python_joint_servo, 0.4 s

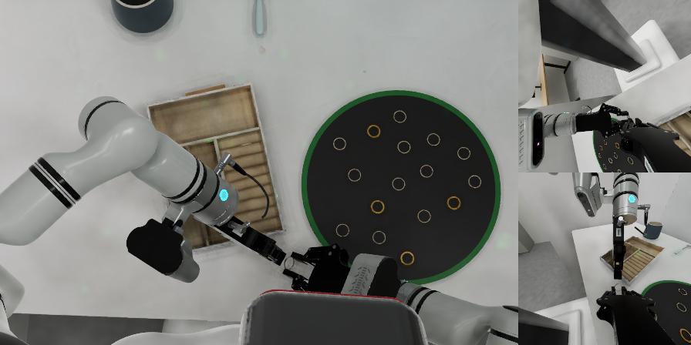R joints 6 95 18 101 8 -18 -172, 156 6 50, 24 67 -70, 94 -34 -1, 18. L joints -24 -105 -61 -86 -75 77 -8, 168 41 70, -24 -61 -75, 32 68 -66, 11. Camera 76 50 1067, 20 2 -98, 10 -99 0
right.servo_j([0.101, 1.660, 0.322, 1.766, 0.143, -0.312, -2.993])
right.gripper.move(0.018)
left.servo_j([-0.411, -1.829, -1.070, -1.504, -1.301, 1.352, -0.131])
left.gripper.move(0.011)

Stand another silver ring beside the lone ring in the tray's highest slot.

right.servo_j([0.099, 1.671, 0.324, 1.772, 0.139, -0.327, -2.994])
right.gripper.move(0.014)
left.servo_j([-0.382, -1.859, -1.081, -1.433, -1.331, 1.327, -0.094])
left.gripper.move(0.010)
